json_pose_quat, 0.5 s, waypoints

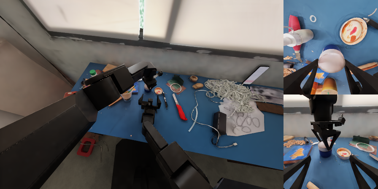R 523 -46 66, 99 -15 -3, -15 -99 1, 99. L 620 -37 56, -1 -1 -100, -90 -44 1, 66. Base. Camera 216 24 614, 51 -2 -86, -1 -100 1
{"right": {"position": [0.523, -0.046, 0.066], "rotation": [0.056, 0.717, -0.053, 0.693], "gripper": 0.099}, "left": {"position": [0.620, -0.037, 0.056], "rotation": [0.004, 0.849, -0.528, -0.001], "gripper": 0.066}, "base": [0.000, 0.000, 0.000]}

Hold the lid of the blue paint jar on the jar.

{"right": {"position": [0.522, -0.046, 0.066], "rotation": [0.056, 0.717, -0.052, 0.693], "gripper": 0.100}, "left": {"rotation": [0.004, 0.850, -0.528, -0.001], "gripper": 0.021}}
